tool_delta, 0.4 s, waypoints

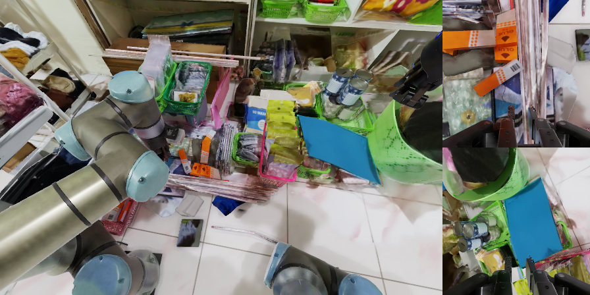R 358 265 291, 28 87 41, -50 50 -71, 20. L -211 548 298, -6 100 2, -19 1 -98, 19. Camera 750, -3 86 52, 100 3 0

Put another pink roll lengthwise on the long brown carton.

R500500500500500499501 L539559580499495500501
